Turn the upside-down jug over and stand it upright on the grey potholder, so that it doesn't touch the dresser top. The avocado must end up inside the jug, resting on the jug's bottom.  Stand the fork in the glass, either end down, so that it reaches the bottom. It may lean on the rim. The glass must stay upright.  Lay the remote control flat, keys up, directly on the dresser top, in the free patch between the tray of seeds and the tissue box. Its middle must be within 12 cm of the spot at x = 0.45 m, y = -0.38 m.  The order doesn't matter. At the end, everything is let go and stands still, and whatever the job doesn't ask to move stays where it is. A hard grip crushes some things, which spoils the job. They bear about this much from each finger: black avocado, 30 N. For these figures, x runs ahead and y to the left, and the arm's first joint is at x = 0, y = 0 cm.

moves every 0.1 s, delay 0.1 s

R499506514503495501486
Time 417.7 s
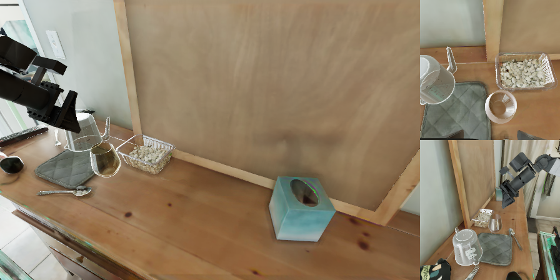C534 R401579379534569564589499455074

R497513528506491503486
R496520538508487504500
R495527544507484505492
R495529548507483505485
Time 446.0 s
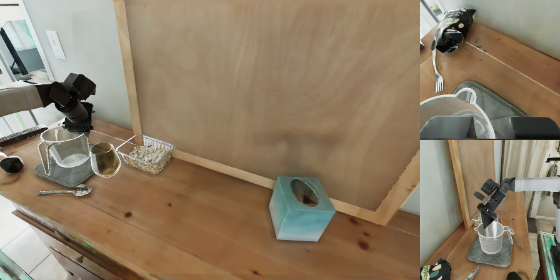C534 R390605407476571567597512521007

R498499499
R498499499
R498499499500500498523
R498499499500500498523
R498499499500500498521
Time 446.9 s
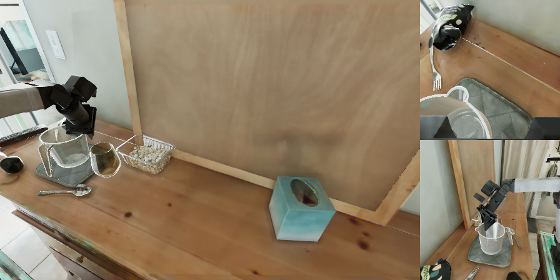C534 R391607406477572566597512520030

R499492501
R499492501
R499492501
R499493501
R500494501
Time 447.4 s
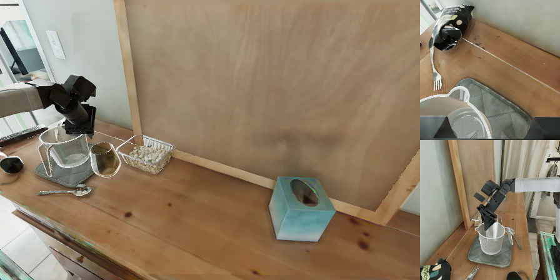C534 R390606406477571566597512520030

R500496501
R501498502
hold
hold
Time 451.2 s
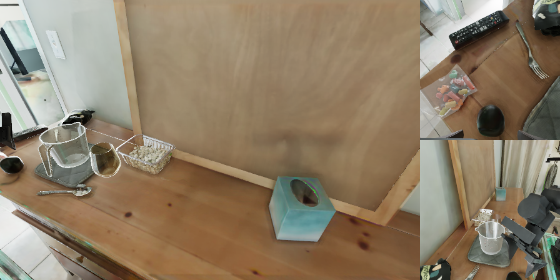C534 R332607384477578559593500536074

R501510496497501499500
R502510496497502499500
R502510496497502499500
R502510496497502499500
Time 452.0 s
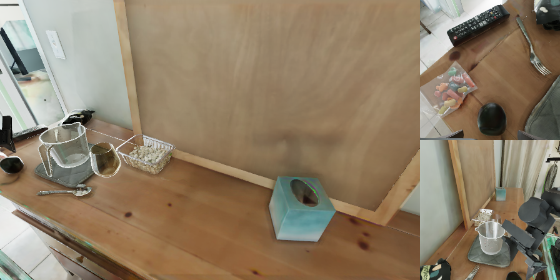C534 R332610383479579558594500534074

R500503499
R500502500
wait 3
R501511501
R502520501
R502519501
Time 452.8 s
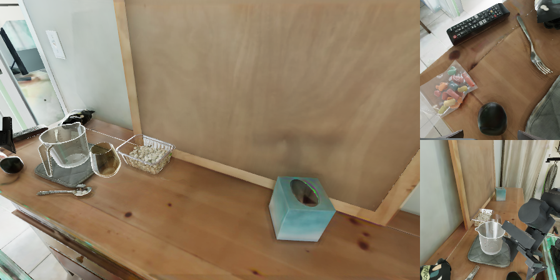C534 R332611382479579557594500534074

R501516505
R498509511504499501500
R498506512504499501500
R498509510
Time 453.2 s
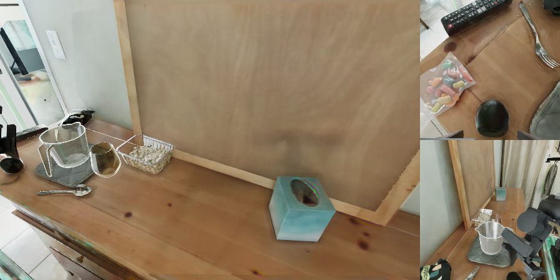C534 R332617382480580556594500534074

R498509510
R498511509
R499509507
R499508507
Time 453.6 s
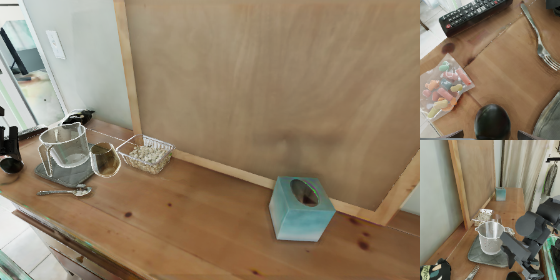C534 R331620383479580557594500534074

R499508508
R499509508
R499511508
R500508506
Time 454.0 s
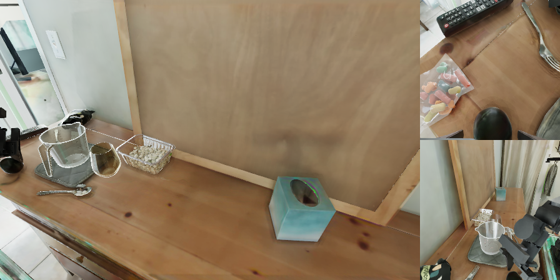C534 R331622384479579557594500534074

R500505505
R500502504
R500501504
R501502503
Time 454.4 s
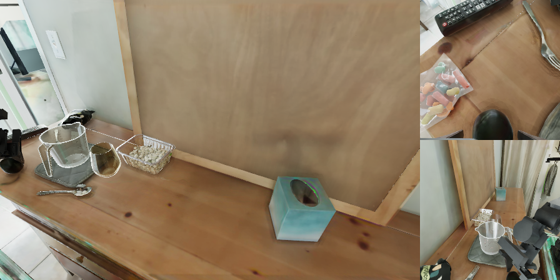C534 R331623385479579557594500534074

R501502503501500500495
R500502503500499500495
R500502502500499500490
R500501501500499500490
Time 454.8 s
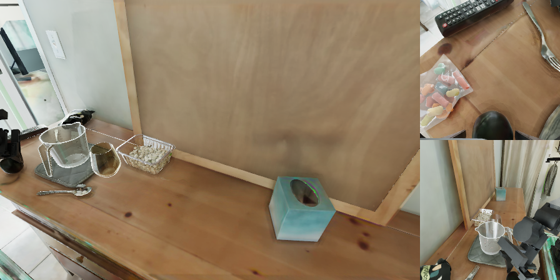C534 R330624385479579557594500535066

R501499501500500500490
R500498501500500501490
R500499500500500501490
R500499500500500501490
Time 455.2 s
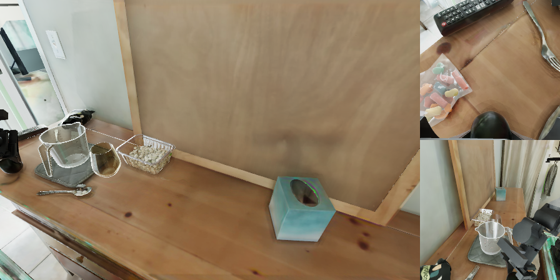C534 R331624386479579557594499535050

R500499500500500500490
R500499500500500500495
R500499500500500500490
R501499500500500500495
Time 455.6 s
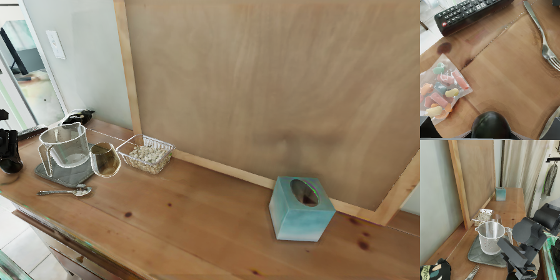C534 R331624386479579557594500535047

R501499500500500500495
R501499500500500500495
R500499500500500500505
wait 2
R504480502500503500500
R509462504500505500500
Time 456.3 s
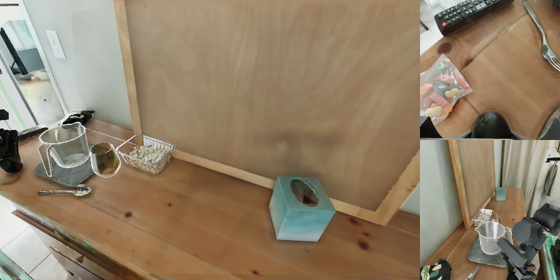C534 R331624385479579557594500535047

R519443508500510500500
R528434512500513500500
R538438510497516499500
R544448506493518498500
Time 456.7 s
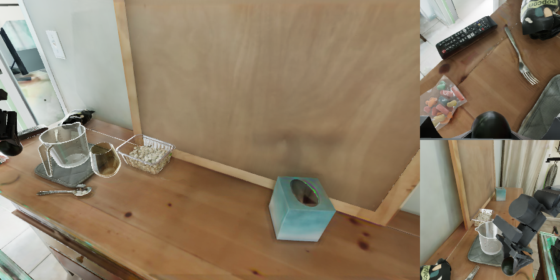C534 R334608390481577561596500530047

R550459503491518498500
R554465501490518499500
R551476500490516499500
R546485499491514499500
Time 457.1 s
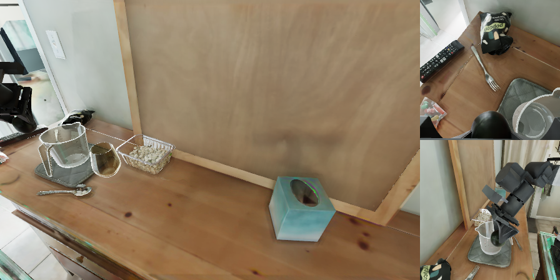C534 R352587398494577563600500509047

R536494498491511500500
R535501499491510500500
R537503502493510500500
R536510503493509500500
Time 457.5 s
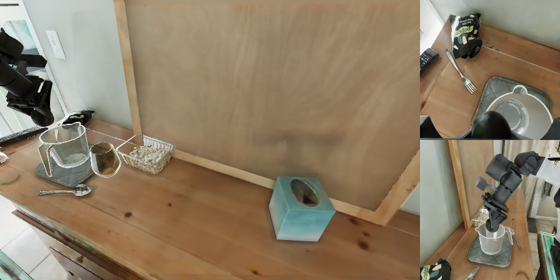C534 R364584401502580560600500496047

R533516504493508500500
R520527502490504501500
R510536501487502502500
R502540499486500502500
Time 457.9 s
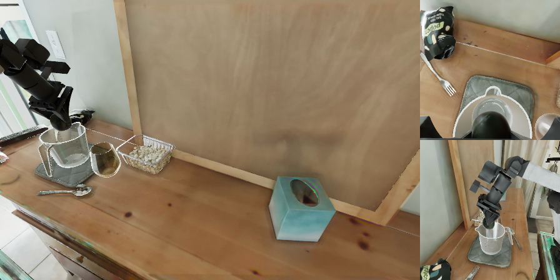C534 R376589403508585552599499485047

R498543497485500502500
R498542496486499502500
R498536497489500502500
R498525498493500501500
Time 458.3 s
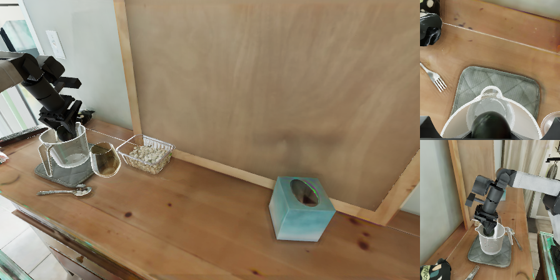C534 R377601402507592539599499485047

R498519501496500501500
R498516504
R499517504
R499515504499500500500
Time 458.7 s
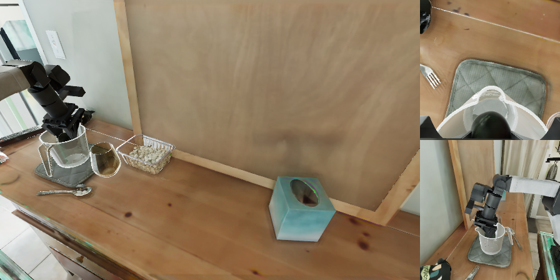C534 R376607401506594533599499485047

R498510504
R499506505
R499509504
R498509503
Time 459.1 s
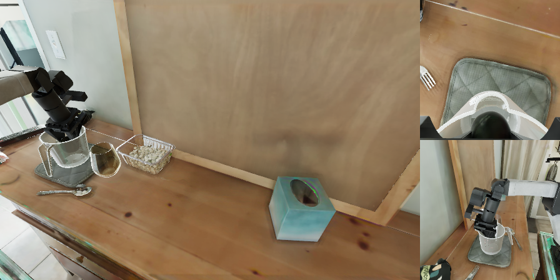C534 R377611401506595532599499485047

R498506503
R499501504503500500500
R498499503503500500500
R498496503503500500500
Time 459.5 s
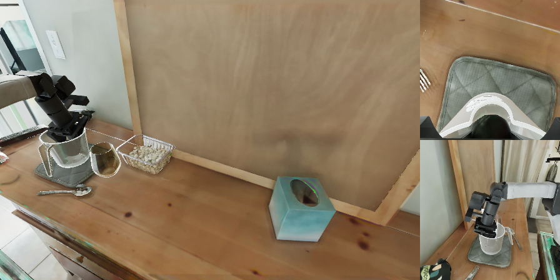C534 R377614401506595531599499485047

R498496502
R498496501503500500514
R498496501503500500507
R498495501
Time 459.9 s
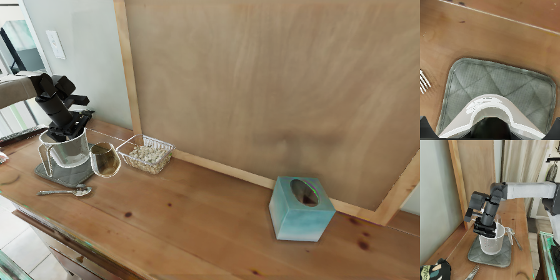C534 R377615402506595531599499485054

R498494500502500500495
R498495499
R499497499
hold
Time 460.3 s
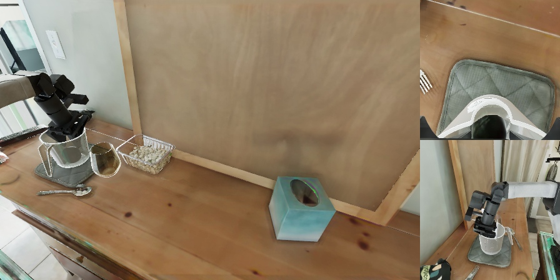C534 R377614402506594533599499485052

hold
hold
R499502499
hold
hold
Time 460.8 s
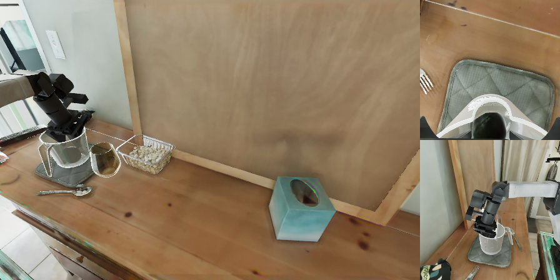C534 R377613402506594534599499485052

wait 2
R500482501505500499500
R500464501511500498500
R501447502517500498500
R501435503521500497500
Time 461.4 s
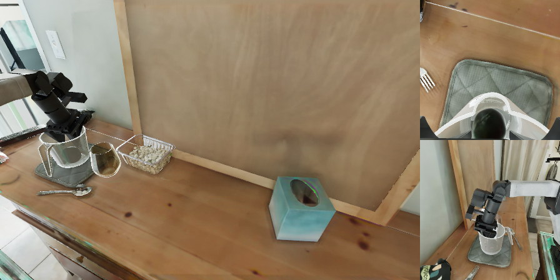C534 R376610401506593537599499485052

R491436514519495497500
R480445524515490498500
R471469530508485499496
R463497530499482499500
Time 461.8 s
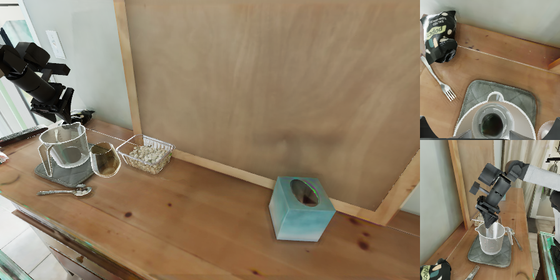C534 R375590405508582557599499487052

R468521523492483499500
R470534519489483499495
R472536517491482499493
R475529515494483499500
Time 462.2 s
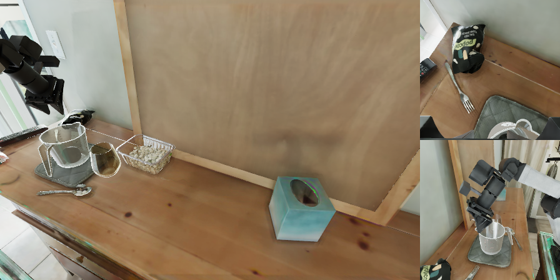C534 R364589415497580560600499506041

R474531517497482499496
R474534521499482499493
R474539523499482499500
R474541524500482500500
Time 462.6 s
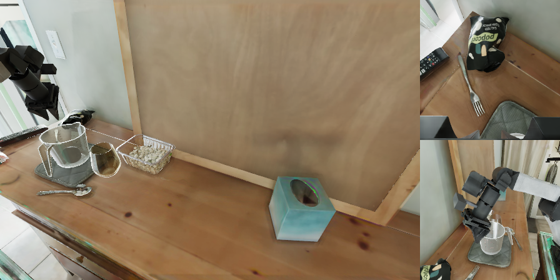C534 R357596418488582556598500522032

R474543526501482500500
R476545524500483500500
R482537521500487499500
R484533518500488499500
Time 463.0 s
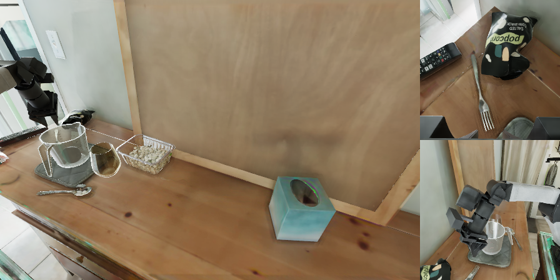C534 R350606422479582553593501536033

R487530516500489499500
R487529514500490499500
R488530512498491499500
R489530510498492499500
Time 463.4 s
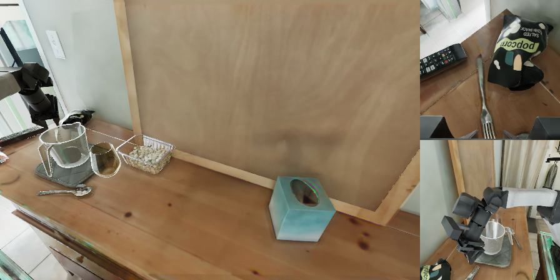C534 R347610426474581553590500544033

R490528509497493499500
R491526508498494499500
R492524508498494499500
R492524507498494499500
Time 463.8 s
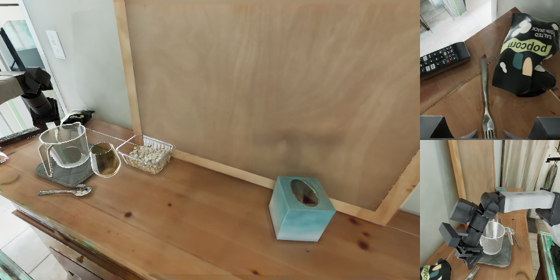C534 R345614427472581551588500548033

R492524507497494499500
R493523505497495499500
R494522504497497499500
R496518504498497499500
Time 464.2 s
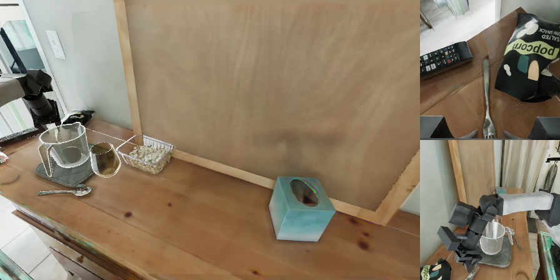C534 R344616428470581550586500551033

R496516504498498499500
R497516503497498499500
R497516503497498499500
R497514502497498500500
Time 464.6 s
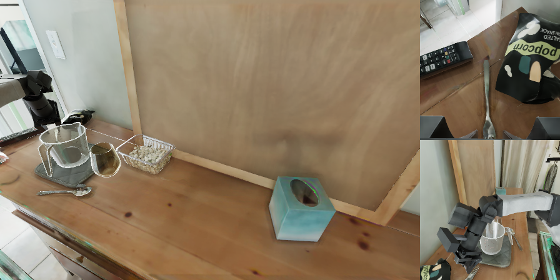C534 R344618428470581550586500552033

R498508502
R498500501
R499495501
R500494501
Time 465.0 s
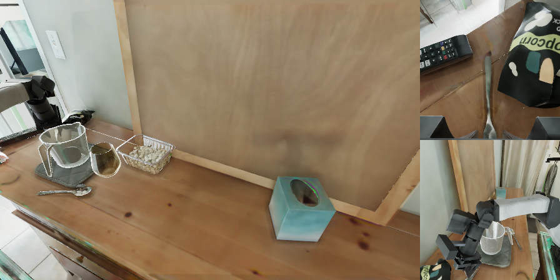C534 R343622429469583547585502553033

R500496500
R500498499
hold
hold
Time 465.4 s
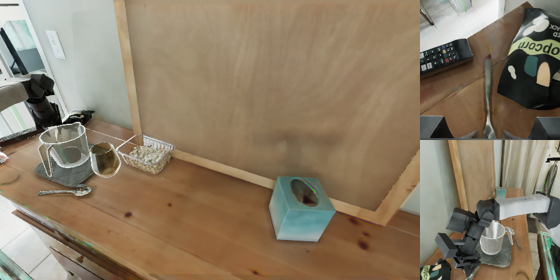C534 R343621429469582548585501553033

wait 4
R499502500500499500500
R498505501
R497506502
R496508503500498499500
R495511504
R496512505500497500500
R497515506
R498517507
